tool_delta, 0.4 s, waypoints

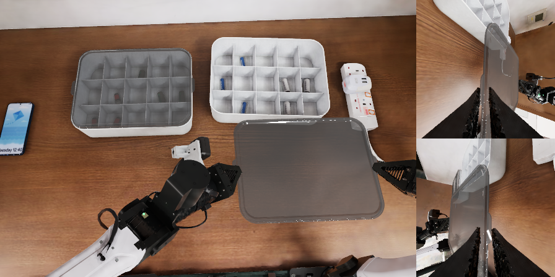R 368 662 181, -73 48 49, 56 83 2, 15. L 48 650 171, 67 54 51, 59 -80 7, 15. Camera 793, -1 93 36, 100 1 0

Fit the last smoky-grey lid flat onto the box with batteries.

R540450498486501489499 L536539499518500518499
